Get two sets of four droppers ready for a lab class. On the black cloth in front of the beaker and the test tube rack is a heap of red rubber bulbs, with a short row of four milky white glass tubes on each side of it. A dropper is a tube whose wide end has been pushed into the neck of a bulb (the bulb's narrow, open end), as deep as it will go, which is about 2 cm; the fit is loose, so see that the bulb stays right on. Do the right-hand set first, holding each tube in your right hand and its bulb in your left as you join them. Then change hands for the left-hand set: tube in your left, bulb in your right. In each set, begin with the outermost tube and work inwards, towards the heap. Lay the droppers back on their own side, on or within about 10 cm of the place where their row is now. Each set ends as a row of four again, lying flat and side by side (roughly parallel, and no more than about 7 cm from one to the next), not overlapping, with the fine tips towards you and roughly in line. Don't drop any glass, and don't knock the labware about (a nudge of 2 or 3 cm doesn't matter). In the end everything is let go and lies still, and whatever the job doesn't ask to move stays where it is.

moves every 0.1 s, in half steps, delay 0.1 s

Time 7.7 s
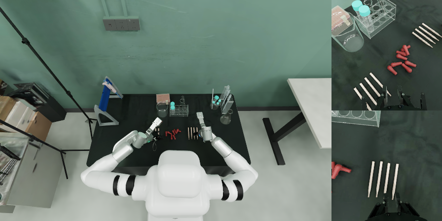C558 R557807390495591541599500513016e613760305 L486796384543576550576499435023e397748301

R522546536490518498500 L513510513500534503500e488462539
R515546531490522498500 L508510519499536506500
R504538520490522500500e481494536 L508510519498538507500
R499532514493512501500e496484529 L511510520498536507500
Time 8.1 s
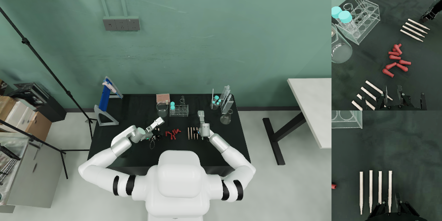C558 R560815395501593536600499499016e611758311 L489798386552577537558499419023e396742308

R504526517 L516508520498536507500
R502520512 L520508518498538510500
R497516505 L518508519496536511500
R498510504e508486509 L520506518497536513500
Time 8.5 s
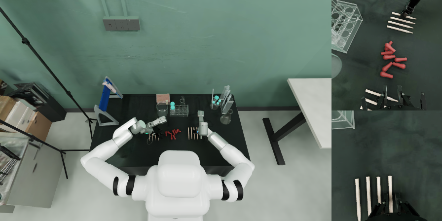C558 R561820398502594534600499496016e610756314 L491801388555581520535499406023e399737319

R498506501e512480511 L520508518499538511500
R504506499 L521508516500538513500
R503506497 L518512516499536514500
R503506497 L522510518500536513500
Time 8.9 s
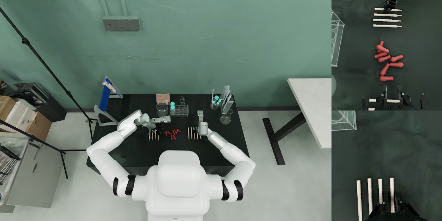C558 R560821398502594534600499496015e611754316 L494803391551586504509499400023e406733331

R503506497 L521512519501536514500
R503506497e511482507 L521514516503536516500
R503506497e512480508 L520512515503532513500
R505506496 L516508513502524509500
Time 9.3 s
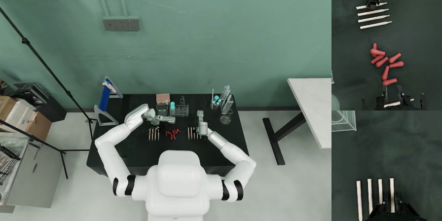C558 R560821399502594534600500496015e611753317 L497806394542591493484500401023e416730340

R505506496 L513508510502516506500
R505506496 L512510508502514506500
R503506495 L512510506502516506500e532478523
R503506495e511482507 L512510506504516507500e533474525
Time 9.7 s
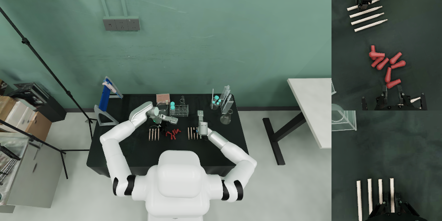C558 R560821399502594534600500496015e612752317 L499808396537592489473500404023e423728345

R503506495e512478508 L508508509504516507500
R505504496 L507504505501510504500
R505506496 L504502502
R505506496
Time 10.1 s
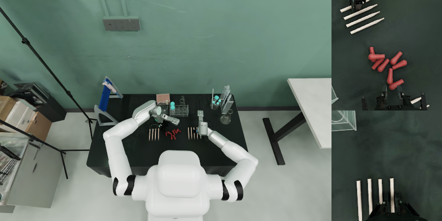C558 R560821399502594534600499496015e613750319 L500809397533594488465500406023e427725348

R503506495
R503504497
R503504497
R502506496
R502506496
R503506497
R503504497
R502504496
R502506496
R503506497
R503506497500500500485 L507512499500508500500
R502506496500500500485 L514526499501514502500
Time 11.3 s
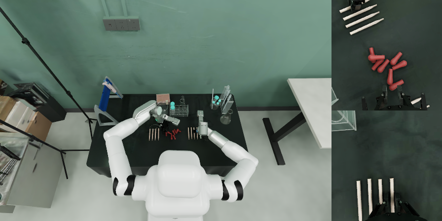C558 R560821399502594534600499496011e613749319 L501810397532594488464500407023e428726348

R501506494500500500493 L513522497500516503500
R500504497 L506512495498514501500
R500498497e506484508 L507518496501514502500e527490511
R500490497e509480508 L512530496501516502500e536492512
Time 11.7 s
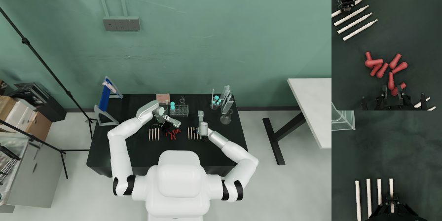C558 R560821398502594535600499495005e614749318 L503813396530594484454500411023e433726350

R497470490499490508496 L512534496500510503500
R493452488501482517496 L510534497
R495448484502478519496 L508528494
R491454476502478519496 L505522493
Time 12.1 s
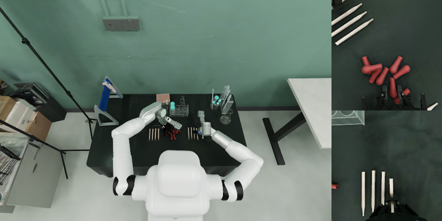C558 R559817395492594533600507504005e618744316 L505819396528595483449499414023e438727351

R489464470500478518496 L503512497500500500477
R490472469500478518496 L503508497500500500477
R488480469498478517496 L502506499500500500487e504488505
R489484468497478518496 L500504497500500500488e504486505
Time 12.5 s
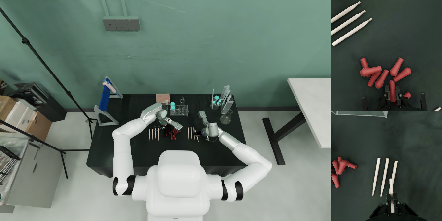C558 R556811388474592528596521520005e625740311 L506821396528595483450499414013e439727351

R488486469497478518496 L500496497500502500488
R492488471495478517496 L500488497
R489490470494478518496 L507470496511504491490
R490492475494480518496e510478497 L513454497522508482490
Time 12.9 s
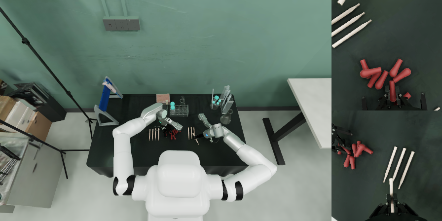C558 R552809381457588519587535535005e628737307 L507820395528595484448501414012e438725351

R490494475493480516496e507478505 L520450489524510478490
R492492478494478515496 L531454485525510477490
R491492479493478516496 L542466479525510477490
R489496478490478516496 L544474475522510477490
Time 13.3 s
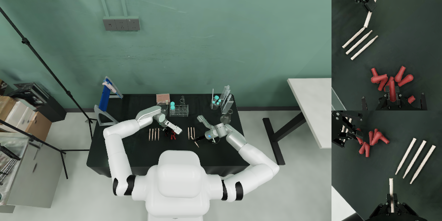C558 R549808375444583506575548545005e629735307 L513811394541591499444524421012e427722349

R484496480489478514496 L547484472521510478490
R482496481490478513496e488484533 L547492472521510478490
R479496486491478515496e484482541 L546498471521512478490
R483494495492480512496 L537502472518510478490
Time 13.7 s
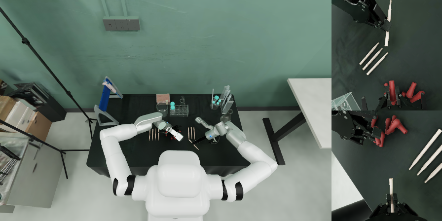C558 R546808369436576489561560551005e627734311 L523807390556582510444546431012e422723346

R484494503495486507496 L522504479511506486490
R491494505500494503496 L515504483508506488490
R495494504 L517502486510506487490
R498496504 L513506487508506488490
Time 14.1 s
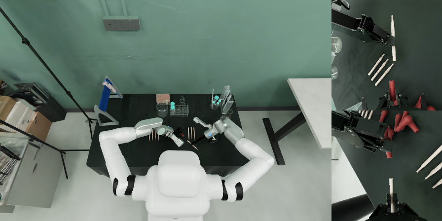C558 R544808368434573481555564553005e624733316 L529807386565574514446559440012e420726344

R498496504e499484508 L510506487508504491490
R498494504e500482510 L502504493503500495490
R501496504 L502504493505502493490
L505502493510504490490
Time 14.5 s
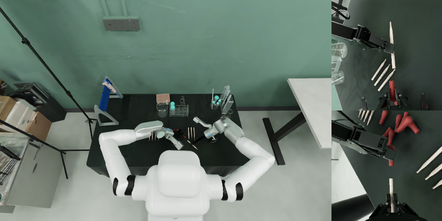C558 R544808368434572481555564554005e624731317 L532807384570569516448566445012e419729343

L506504488508506488490
L507504487508506488490
L501504494505502493490
Re499488506 L494506499
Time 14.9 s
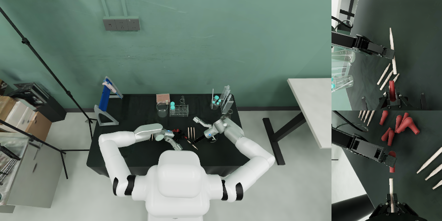C558 R544808368434572481555564554005e624731317 L534807383576562518451573452012e419730342

Re499490506 L494502502
L494502502
L496502501
L496502501
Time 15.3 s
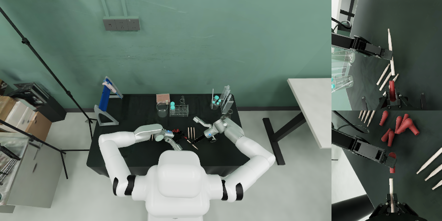C558 R544808369434572482555564554005e624730318 L534808382576562518451573452012e418731342

hold
hold
hold
hold
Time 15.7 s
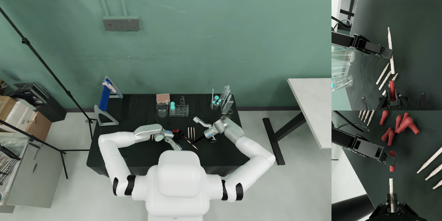C558 R544808368434572481555564554005e624730318 L534808383576562518452573452012e418731341

hold
L498500494497496497490
L496500488495490497490
L501502486496494498490
L511498486
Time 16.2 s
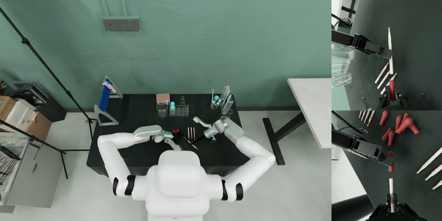C558 R544808368434572481555564554005e624730318 L533808381576562520454573449012e417731340

L511498491
L511498491
L509498492
L511498491
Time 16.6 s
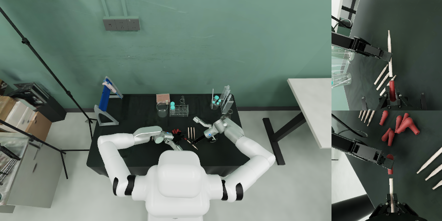C558 R544808368434572481555564554005e624730318 L534808380576562520455573448012e417732340

L511498494
L511498494
L508498494
L508498494
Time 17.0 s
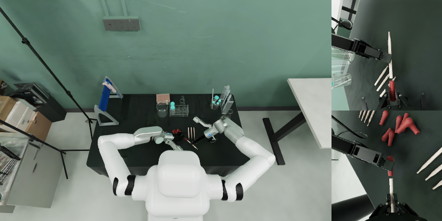C558 R544808368434572481555564554005e624730318 L534808380576561520455573448012e417732340

L509498492
L511498494
L511498491
L512498490
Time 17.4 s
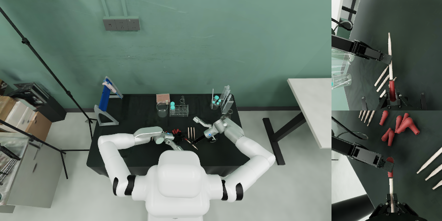C558 R544808368434572481555564554005e624730318 L535808379576561520455573448012e417732340

L514498489
L516498487
L512498490
L511498491
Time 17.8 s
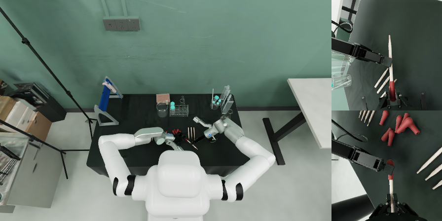C558 R544808368434572481555564554005e624730318 L536808378576562520455573448012e418732340

L508500494
L508500494
L506498495
L506498495
L505500496
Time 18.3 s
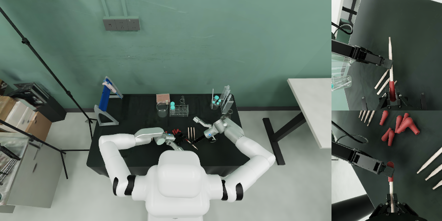C558 R544808368434572481555564554005e624730318 L536808378576561520455573448012e418733340

L503500497
hold
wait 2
L508500494
L514500486
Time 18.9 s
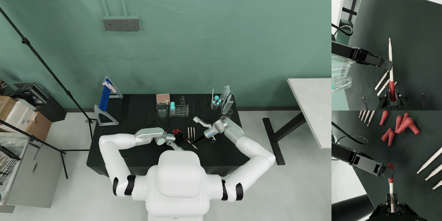C558 R544808368434572481555564554005e624730318 L537808377576561520455573448012e418733341

L519498482
L516500485
L511498488
L507498489
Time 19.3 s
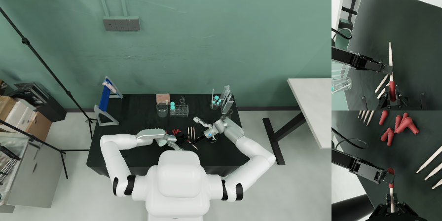C558 R544808368434573481555564554005e625730318 L539808376576562520455573448012e419733341

L505498493499500498507
L503498495
L503498495
L503500495
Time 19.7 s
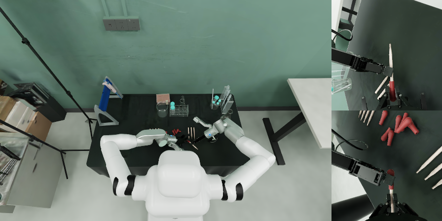C558 R544808368434572481555564554005e624730318 L539808375576562520455573448013e419734341

L503500495
L502498496500500500516
L502498496500500500516
L500500500500500500511
L495504507
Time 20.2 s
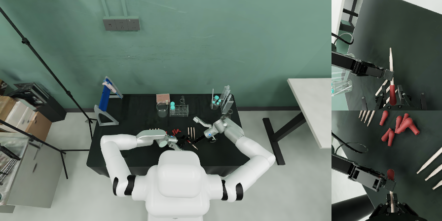C558 R544808368433572481555564554005e624730318 L540808374577561519455573448027e419734341

L497502505
L498500504
hold
L492492494
L486482486
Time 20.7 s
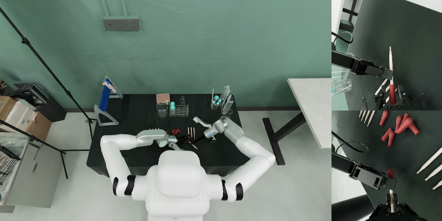C558 R544808368433572481555564554005e625729317 L540808374577561520455573448027e419733341

R511500504509512498496e519484476 L465474492496506508500
R521500506518526493496e536480450 L451470504491512518500
R537502514521532491496 L446470523492514522500
R539502520521530491496 L447476530495514522500
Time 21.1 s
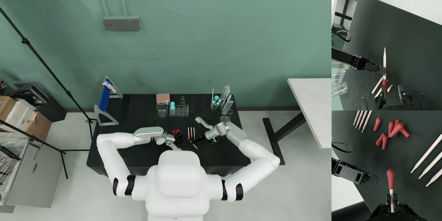C558 R546808371434575496563558553005e628727312 L534804371572568511446566448027e416728341

R544506531518530488496 L448488537496512521494
R544506539518530488496 L451494538496512521495
R545508546519530485496 L455498537496514521500
R546510547516532482496 L461498532498516523500
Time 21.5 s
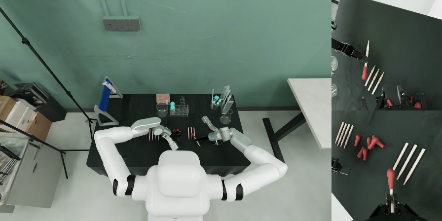C558 R555809379443579521578544545005e633725304 L524802376561579501431554452023e416720344

R542512548514530479496 L463502533499516524500
R542514548509528477496 L466502531499516521500
R536516548504528476496 L467504529499516521500
R531518547503528475496 L469504528501516523500
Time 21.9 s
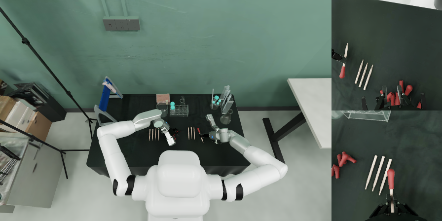C558 R564811389463585539592527529005e632726305 L516803382547588492418541460023e421716347

R525522544499526473496 L470504527502516522500
R522526539494524474496 L470506527502516522500
R514526530491524476496 L470508527503516523500
R508526519488526476496 L473506527505518522500
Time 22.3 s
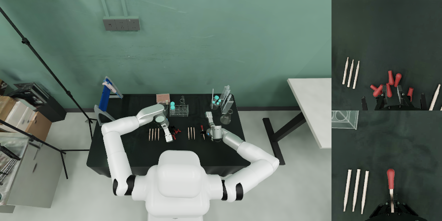C558 R571817397489591541599508509005e627730312 L509804386532594488408527470023e428713351

R499518511493514485496 L473506527506518521500
R494512508e486518509 L472508526506518521500
R503508503e497512497 L473508524508518522500
R502506496 L473510524508518522500
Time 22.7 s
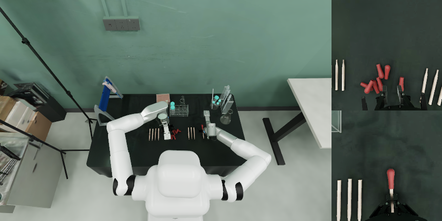C558 R571820399500592538600500501005e622734318 L503806391516598488402514484023e435711353

R500500497500502500514 L475512523506518521500
R502498499500502500512 L473514524508518519500
R502492496500500500509 L484508515506512511500
R502486493 L497502505
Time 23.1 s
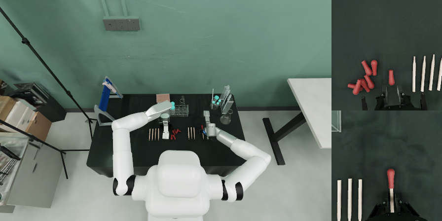C558 R571820399500592538600500500015e623734318 L499809395501600492400501496023e442710354

R496470488 Le510486502
R489456486 Le510484502
R470454486500502500500 L495498504
R461462488497502500500
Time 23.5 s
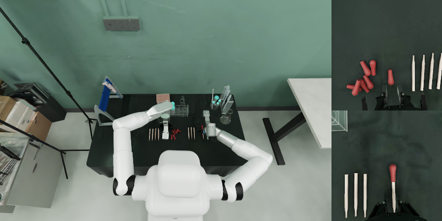C558 R569814396500593538600500500016e623733317 L498809395501600493400500497023e443709355

R464476493
R469484500
R470492498500502500500
R468494495
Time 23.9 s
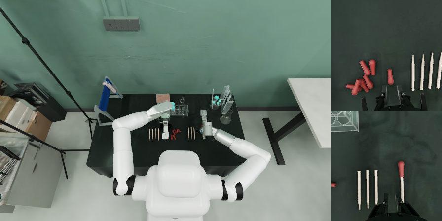C558 R563809394501593536600500499016e622733320 L498809395500600493400500498023e443709355

R473496496497502500500
R483496498 Le508490501
R487498503 Le508490501
R488502502e493490513
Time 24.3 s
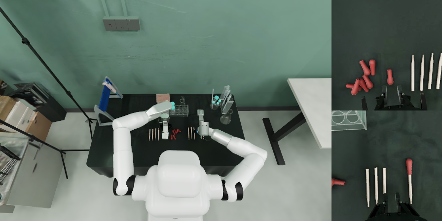C558 R558809393501594535600500498016e619734323 L498809396501600493400501497023e443708355

R487504500498502501500e491488515 L504500499
R487504500 L504502499
R488504502
R494504499
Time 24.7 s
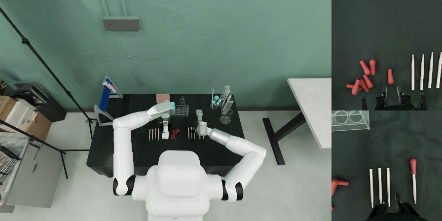C558 R555809393500594535600501497016e618732325 L498809396501600493400500498023e444707355

hold
hold
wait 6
R499514506499500498500 L500514500
R500526510 L500530497
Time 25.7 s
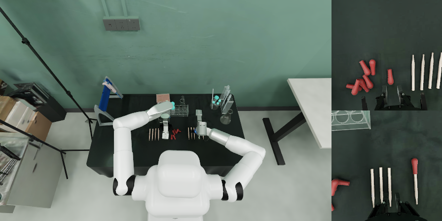C558 R555810394501594535600500497016e617733325 L498809396501600493400501497023e444708355

R496534511 L499526496
R499536511 L499512496
R498536510 L500520497
R498534510 L500534497501502502500
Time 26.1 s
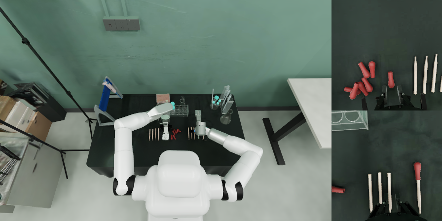C558 R555816397502594535600500497016e615735326 L499813396501600493400501497023e445710355

R497524505 L499542493
R497516503 L501540494
R497510503 L499530496
R497506500 L497522497e496526495
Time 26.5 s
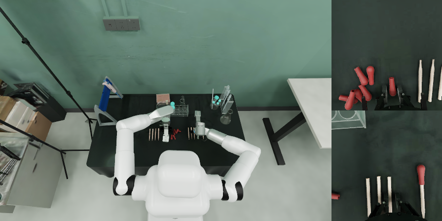C558 R555821398502594534600499497016e613737327 L499820395500600494400500498023e447714355

R499506498498500501484 L499512498500500500477e492520496
R499508498498500501484 L499508496499498498477
R497506497498500501492 L493504501500500500486
R497504497500500500495e498492507 L493504501500500500487
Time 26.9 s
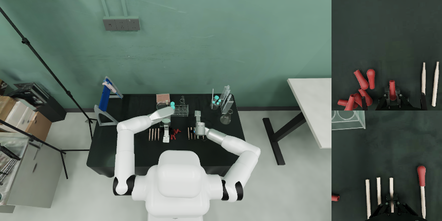C558 R555821398502594534600500496005e613737327 L499822395500600494400500498013e447717354

R496498495e499488506 L494498499500498500488
R498490494 L494490499
R497470490498486510496 L506472498498490488490
R500452487498476520496 L520456499499478477490
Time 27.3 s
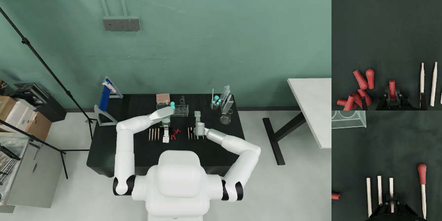C558 R554820397500594534600501498005e614735327 L500821394502600493400502497013e445716354

R509450482501474523496 L533452499501474473490
R511458476499474524496 L548456492500476472490
R509468467496474524496 L560466488502476470490e460512489
R512472467496474524496 L564476489504474471490e464520488
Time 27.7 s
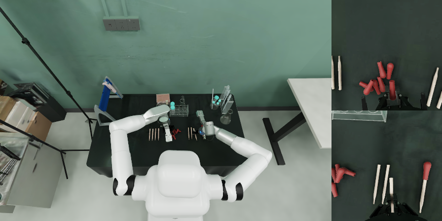C558 R554812392477593530597518518005e623729319 L508812394521598496404520479013e436714353

R509480464495474522496 L569486483504476471490
R511486466494474521496 L570488482504476473490
R508492465491474520496 L569492480507476474490
R510494468489476522496 L569496480508476472490
